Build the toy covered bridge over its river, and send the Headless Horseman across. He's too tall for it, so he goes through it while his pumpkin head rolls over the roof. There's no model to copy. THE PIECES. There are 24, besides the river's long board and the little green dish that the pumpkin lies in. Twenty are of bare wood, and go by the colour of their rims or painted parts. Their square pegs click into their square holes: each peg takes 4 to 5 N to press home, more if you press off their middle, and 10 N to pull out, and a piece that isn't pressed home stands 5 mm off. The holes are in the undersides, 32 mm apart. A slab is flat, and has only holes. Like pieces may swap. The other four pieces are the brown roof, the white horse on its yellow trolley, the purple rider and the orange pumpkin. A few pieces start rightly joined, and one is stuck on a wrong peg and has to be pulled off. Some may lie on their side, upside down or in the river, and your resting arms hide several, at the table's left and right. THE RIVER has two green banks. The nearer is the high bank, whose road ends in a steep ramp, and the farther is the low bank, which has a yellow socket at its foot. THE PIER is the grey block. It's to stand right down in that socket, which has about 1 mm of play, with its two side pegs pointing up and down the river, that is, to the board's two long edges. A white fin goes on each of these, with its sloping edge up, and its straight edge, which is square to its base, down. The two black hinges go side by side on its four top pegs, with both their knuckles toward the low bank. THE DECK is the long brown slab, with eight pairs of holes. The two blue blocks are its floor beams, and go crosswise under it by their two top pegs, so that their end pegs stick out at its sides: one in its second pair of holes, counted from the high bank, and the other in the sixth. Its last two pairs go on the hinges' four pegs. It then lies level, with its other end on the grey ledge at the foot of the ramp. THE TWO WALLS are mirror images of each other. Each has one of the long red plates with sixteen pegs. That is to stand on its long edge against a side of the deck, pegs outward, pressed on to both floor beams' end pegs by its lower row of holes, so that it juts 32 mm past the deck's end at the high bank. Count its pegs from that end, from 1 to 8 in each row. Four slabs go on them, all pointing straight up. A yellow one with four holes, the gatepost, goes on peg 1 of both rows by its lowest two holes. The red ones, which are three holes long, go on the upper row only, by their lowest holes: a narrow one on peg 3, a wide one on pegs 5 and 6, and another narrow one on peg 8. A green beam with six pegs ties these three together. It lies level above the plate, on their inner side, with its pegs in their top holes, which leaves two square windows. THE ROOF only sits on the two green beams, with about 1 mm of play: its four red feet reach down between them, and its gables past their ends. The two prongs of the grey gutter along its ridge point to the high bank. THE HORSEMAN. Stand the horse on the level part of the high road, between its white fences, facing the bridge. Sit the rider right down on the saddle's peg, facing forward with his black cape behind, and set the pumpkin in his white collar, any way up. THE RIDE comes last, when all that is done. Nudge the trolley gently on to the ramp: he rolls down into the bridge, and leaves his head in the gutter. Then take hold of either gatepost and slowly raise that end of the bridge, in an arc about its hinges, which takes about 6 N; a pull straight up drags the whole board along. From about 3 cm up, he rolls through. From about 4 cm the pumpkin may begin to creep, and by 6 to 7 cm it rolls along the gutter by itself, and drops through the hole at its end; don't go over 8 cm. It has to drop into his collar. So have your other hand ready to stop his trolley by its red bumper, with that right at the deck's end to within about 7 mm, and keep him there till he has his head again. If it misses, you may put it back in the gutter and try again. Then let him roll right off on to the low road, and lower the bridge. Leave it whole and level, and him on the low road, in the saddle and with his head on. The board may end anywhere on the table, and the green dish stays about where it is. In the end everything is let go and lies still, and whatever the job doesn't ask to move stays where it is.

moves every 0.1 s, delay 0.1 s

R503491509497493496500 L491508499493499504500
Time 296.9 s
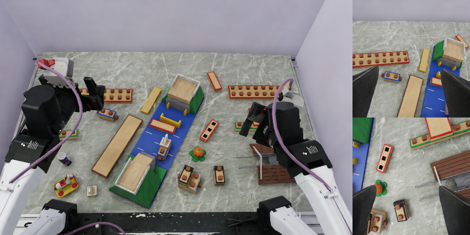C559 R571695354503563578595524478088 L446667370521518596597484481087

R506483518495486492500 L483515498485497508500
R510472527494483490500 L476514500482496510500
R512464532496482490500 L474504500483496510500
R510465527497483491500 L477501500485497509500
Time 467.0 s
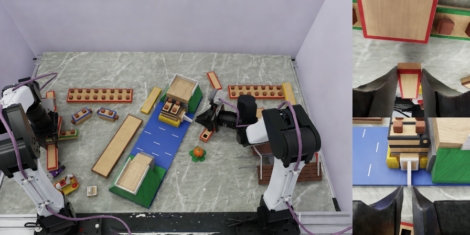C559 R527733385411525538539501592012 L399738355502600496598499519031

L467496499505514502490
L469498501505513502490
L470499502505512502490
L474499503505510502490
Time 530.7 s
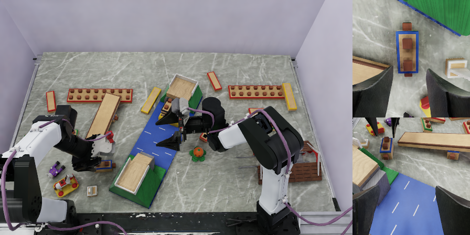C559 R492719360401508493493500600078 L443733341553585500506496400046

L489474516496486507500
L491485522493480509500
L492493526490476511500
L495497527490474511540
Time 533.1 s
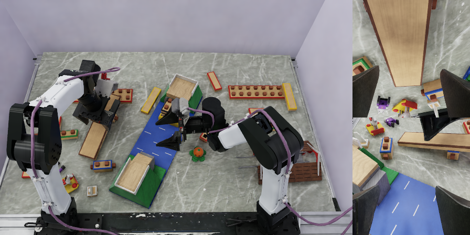C559 R492719360401508493493500600078 L440733376511598513594494466086

L499500516505497503500
L499498515505497502500
L499496514505498502500
L498494513505498502500
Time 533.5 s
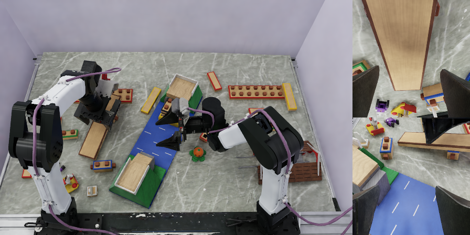C559 R492719360401508493493500600078 L440734377510598514594495467086

L498494512505498502500
L498494512505498502500
L498494512505498502500
L498494511504499502500
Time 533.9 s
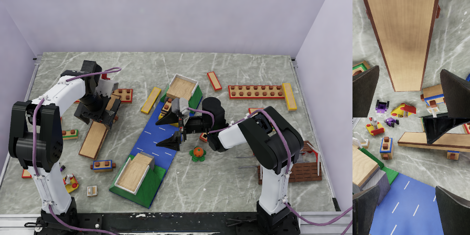C559 R492719360401508493493500600078 L440734377510598515595495468086

L499495509503499502500
L500496506
hold
hold
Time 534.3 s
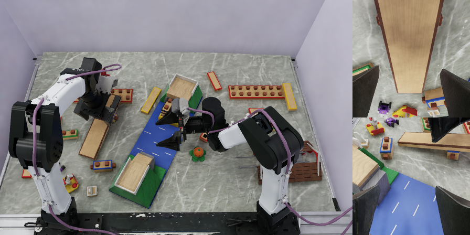C559 R492719360401508493493500600078 L440733380508598518595498469086

L500501498
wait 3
L500506499
L500513500
L500517501
L500519500
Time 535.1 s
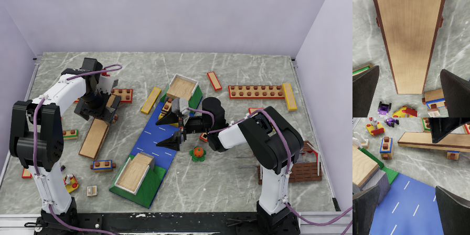C559 R492719360401508493493500600078 L440734381508598519595498469086

L500519498
L500514496
L500513497
L500513497
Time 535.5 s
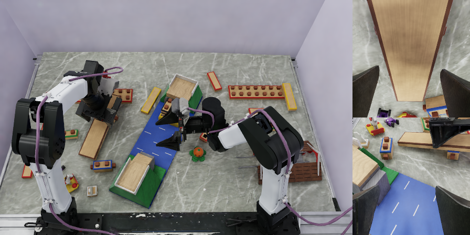C559 R492719360401508493493500600078 L440738381508598519595498469086

L500515496
L500516495
L500514495
L500510495
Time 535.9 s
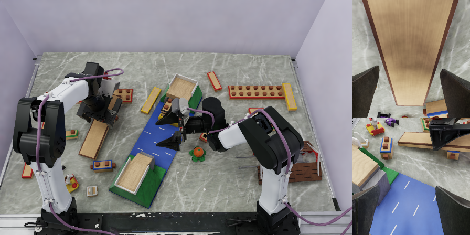C559 R492719360401508493493500600078 L440740382508598519595498469086

L500507495
L499506494
L499506494
L499506494
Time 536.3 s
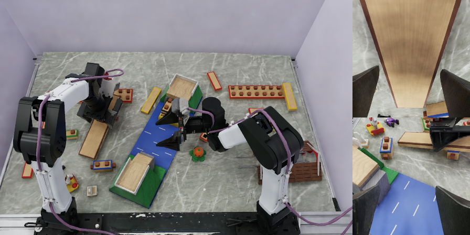C559 R492719360401508493493500600078 L440741382508598519595498469086

L500505494
L500502497
hold
hold
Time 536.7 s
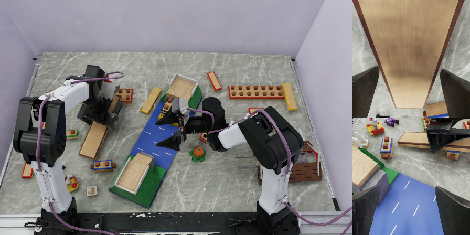C559 R492719360401508493493500600078 L440742380508598517595498469086

hold
L500499500501500500460
L500499500501500500460
L500499500500500500460
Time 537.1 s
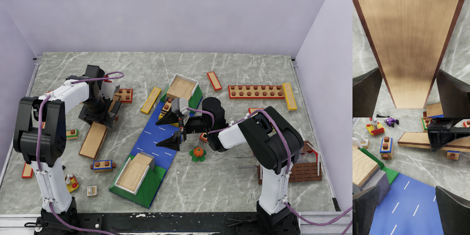C559 R492719360401508493493500600078 L440742381508598518595498469064

L500499500500500500460
L500499500500500500460
L500499500500500500460
hold
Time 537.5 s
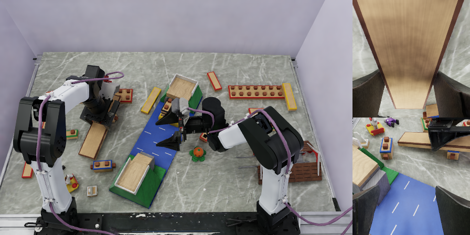C559 R492719360401508493493500600078 L440742381508598518595498469064

hold
L500494500
L500489500
L500483500
L500477500
L500473501
L500470505
L501473506504500500490
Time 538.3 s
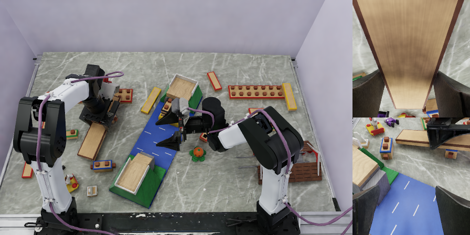C559 R492719360401508493493500600078 L439740379507599514595497469064

L501477506504500500490
L501479505504500500490
L500480506505500500490
L500481507505500499490
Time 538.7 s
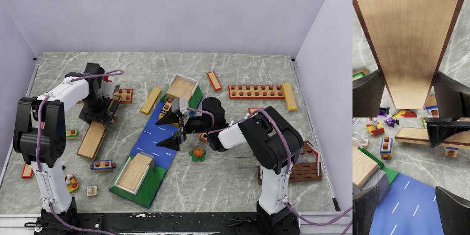C559 R492719360401508493493500600078 L440739378507599513595497469064

L500481508505500499490
L500482508505500499490
L500488507504500500490
L500496502
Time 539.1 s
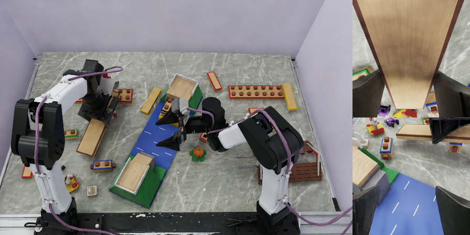C559 R492719360401508493493500600078 L440734381508598519595498469064

L499502499
L499504498
L499503499
L499503499
L499503499
L500503499
L500503499
L500503499
L500503499
L500503499
L500503499
L500503499
L500503499
L500503499
L500503499
L500503499
L500492489495496500490
L501481480492492500490
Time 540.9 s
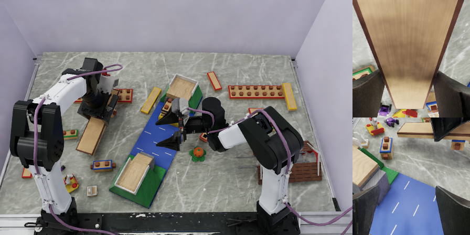C559 R492719360401508493493500600078 L440734381508598519595499469064

L504474472489485499490
L507467471490480499490
L510470472493477499490
L511475471494476499490
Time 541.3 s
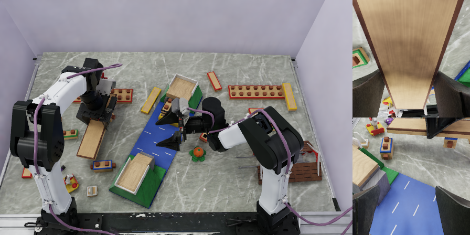C559 R492719360401508493493500600078 L441730373506600507598496483064

L511488473496477500490
L509500474496480500490
L507507476496484501490
L504509484497489501490
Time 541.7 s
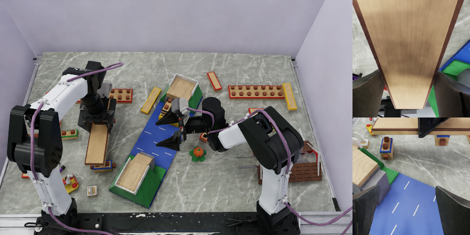C559 R492719360401508493493500600078 L444731364504600501600496502064

L503505493500493500490
L502504497502496500490
L501504497501497500490
L501504496
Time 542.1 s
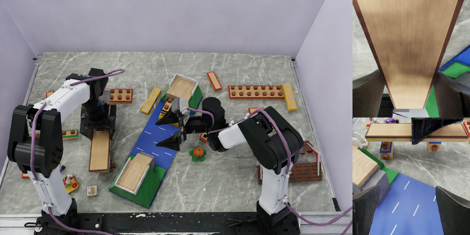C559 R492719360401508493493500600078 L444734362503600500600497507064

L501503497
L501504496500499500490
L501503496
L501501497
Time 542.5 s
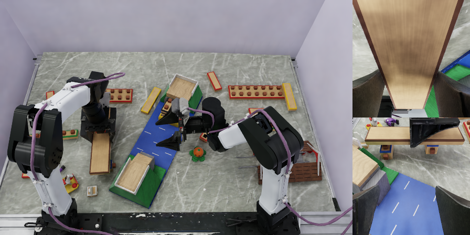C559 R492719360401508493493500600078 L444736361503600499600497507064

L501500497
L501499497
L501498498
L501498498
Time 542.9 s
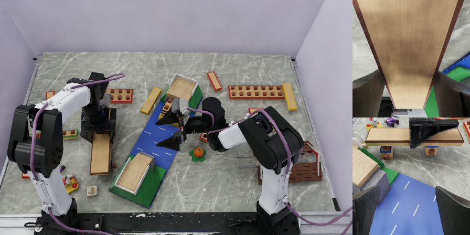C559 R492719360401508493493500600078 L444737361503600500600497508064

L501497498
L500497498
L500497498
L500497498
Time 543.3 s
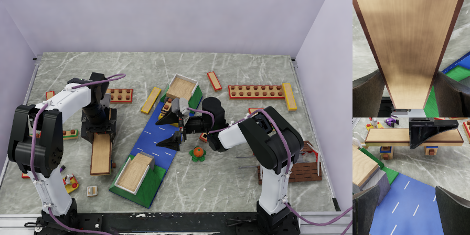C559 R492719360401508493493500600078 L444737361503600499600497508064

L500497499
L500497499
L499498499
hold
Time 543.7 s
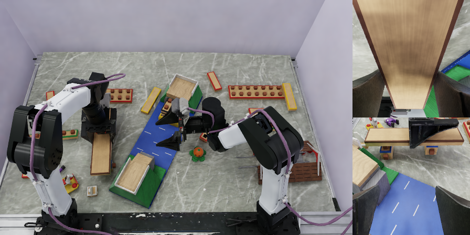C559 R492719360401508493493500600078 L444736361504600500600496508064

hold
hold
hold
hold
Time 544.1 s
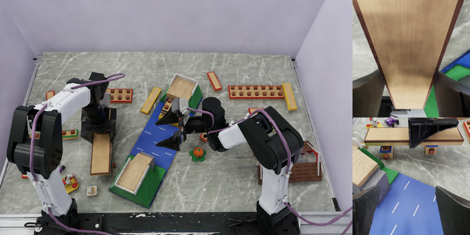C559 R492719360401508493493500600078 L444736361503600500600497508064

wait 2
L499502501500499501490
L498504500500498501490
L498505500
L498506499
L499504501
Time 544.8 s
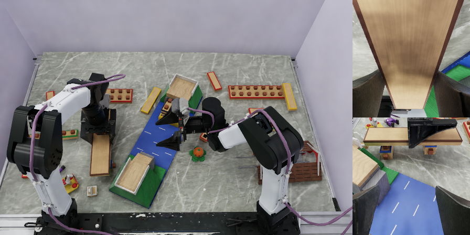C559 R492719360401508493493500600078 L444737360502600499600498509064

L500503503
L500502504
L500502504
L500502504
L500502504
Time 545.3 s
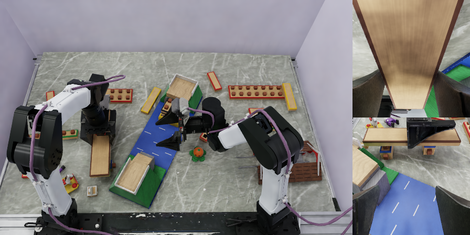C559 R492719360401508493493500600078 L444737360502600499600498509064

L500502503
L499502502
L499502501
hold
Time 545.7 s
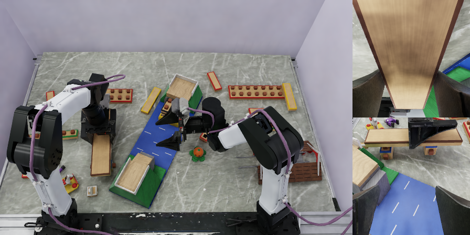C559 R492719360401508493493500600078 L444737361503600500600497509064

hold
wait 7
L500502499
L500502499
hold
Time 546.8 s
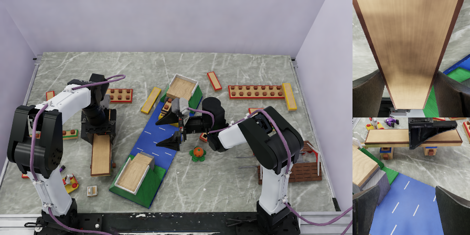C559 R492719360401508493493500600078 L444738360502600500600498509064

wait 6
L500501500
hold
L500502500
L500502500
L500503500
L500503500
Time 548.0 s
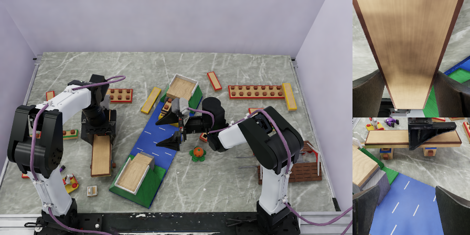C559 R492719360401508493493500600078 L444738360502600500600498509064

L500504500
L500504500
L500503500
hold
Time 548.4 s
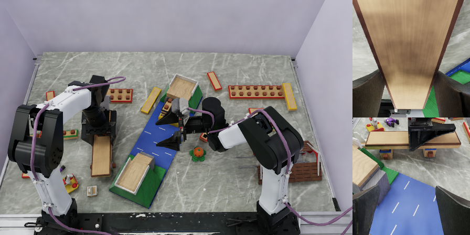C559 R492719360401508493493500600078 L444739360502600500600498510064

hold
hold
hold
L500500500500499500515
L500500500500499500515
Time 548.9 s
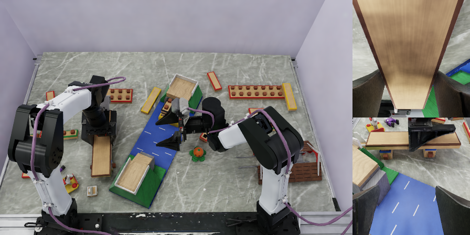C559 R492719360401508493493500600078 L444739360502600500600498510064

L500500500500499500514
hold
hold
hold
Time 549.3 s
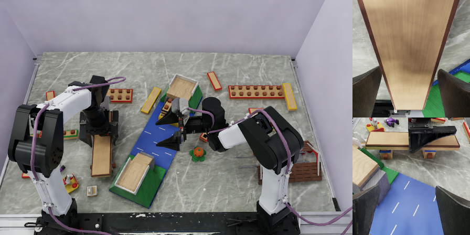C559 R492719360401508493493500600078 L444739360502600500599498510078

hold
L499489495498500500500
L498478491496500501500
L498466492497501501500
L500455497
L502455494503503499500
L504457486505505499500
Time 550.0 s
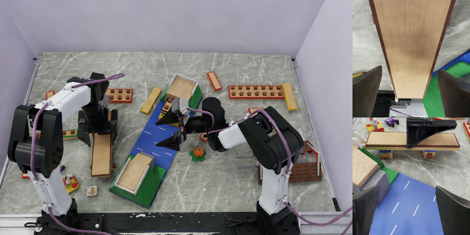C559 R492719360401508493493500600078 L444732359502600497599499510078

L505471469505508499500
L507484458504510499500
L507495459502510500500
L505504465500509500460
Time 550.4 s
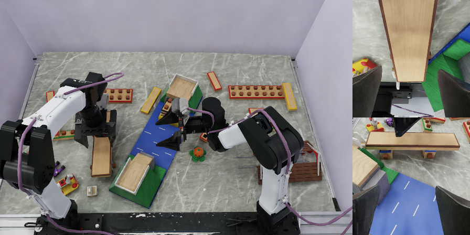C559 R492719360401508493493500600078 L445727348502600500600498505078

L503510471500508500460
L502514480501507500460
L503514490502506500460
L504509502505505499465
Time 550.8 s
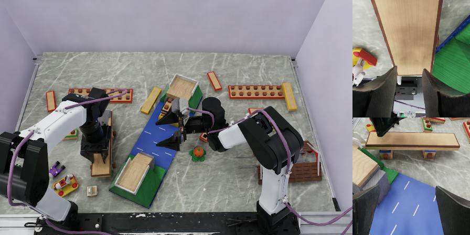C559 R492719360401508493493500600078 L445732340501600495600499501015

L504507506505504499484
L501514505503504501500
L499521504502504502500
L498520503501504502500
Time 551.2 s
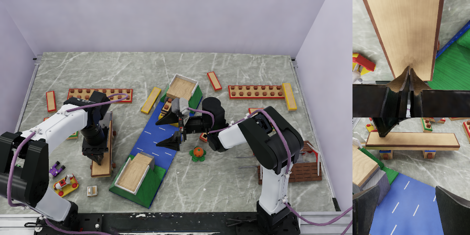C559 R492719360401508493493500600078 L445734340501600497600499501000

L499518504501504502500
L499514503501504502500
L499514503501504502500
L499514503501504502500
L501504504502504501500
L503494504503504499500
L503485504503504499500
L503477504503504499500
L503477504503504499500
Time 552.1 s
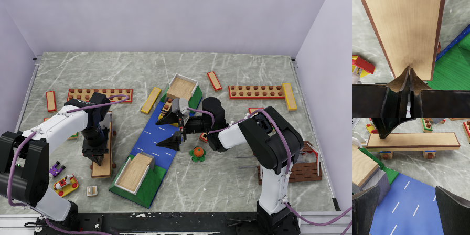C559 R492719360401508493493500600078 L445734340501600498600499501000

L503480504503504499500
L502486502502504499500
L502489501502504500500
L502489502502503499500
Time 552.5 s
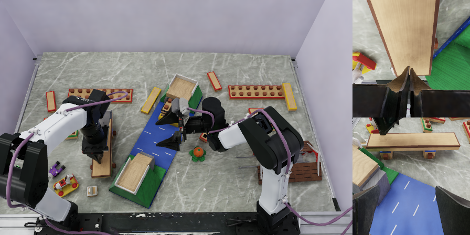C559 R492719360401508493493500600078 L445732341501600498600499501000

L503489503503504499500
L503490503503503499500
L502493502502503499500
L501497501
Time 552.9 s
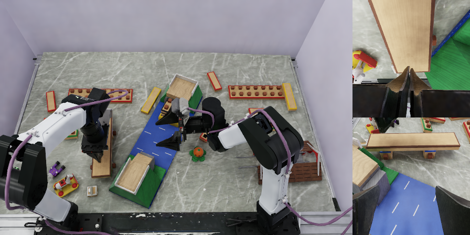C559 R492719360401508493493500600078 L446729341502600500600498498000

hold
hold
hold
hold
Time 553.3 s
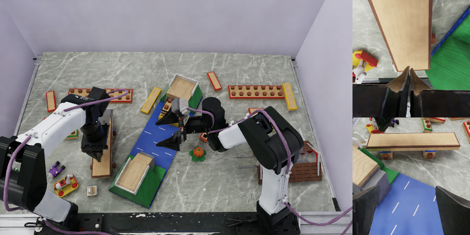C559 R492719360401508493493500600078 L446729341502600500600498497000

R513500501494506496500 L499496506505499501500
R526500501489511492500 L498491513511498503500
R538495499486517489500 L498490520519498503500
R545487501485520487500 L499491527525497503500
R535491501488517489500 L500496523522497502500
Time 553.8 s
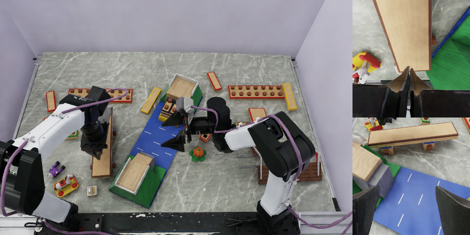C559 R500715359401515503505509600078 L446726345501599513600500495000

R535496500486517488500 L498501520522495502540
R538504497483519486500 L498503520523494502540
R545503496482521485500 L497502523528493502540
R548495496484522486500 L498497527531492500540
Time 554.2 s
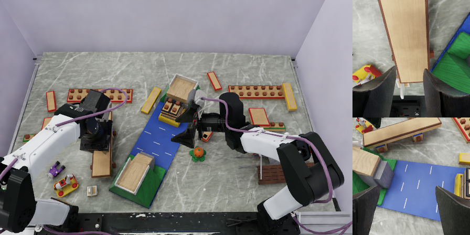C559 R509709360405524518522517596078 L445726348498595532600503496041

R546493496485520487500 L499496530533491499540
R543494497485519487500 L499495531532490498531
R531498499487513490500 L499496526525492498509
R523492503492510493500 L500494525523492496500
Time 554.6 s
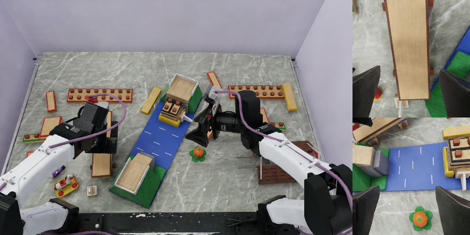C559 R521704360412536532541523588078 L445725352497584555600504500086

R518490504496508495500 L500494523521492496500
R516485506499507497500 L500496519520493495500
R513483506502506498500 L501496516516494496500
R508485506503504499500 L499500514512495497500
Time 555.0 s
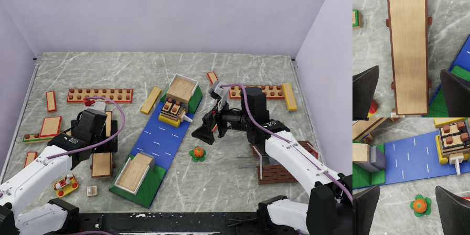C559 R526702360416540536548525584078 L445725355496575566600501504086

R505491505502502499500 L499504511508495497500
R503494504 L498509508506496498500
R503494505 L497511506504496499500
R503493505 L497511506504496499500
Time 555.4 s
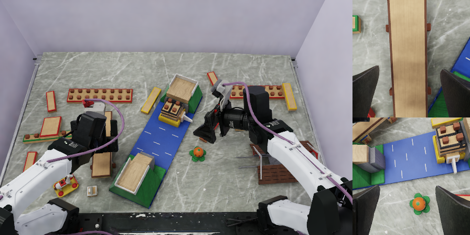C559 R526701360416541536548525584078 L445726356497573569600500504086

R503493505 L496511506503496499500
R502494505 L496512505503496499500
R501496503 L496510505503496499500
L496507505503496499500
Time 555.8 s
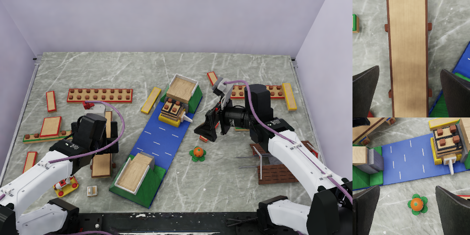C559 R527700361417540538549523584078 L445728356497572569600500504086

L496505506503496499500
L496505506503496499500
L496505505502496499500
L496505504502496500500
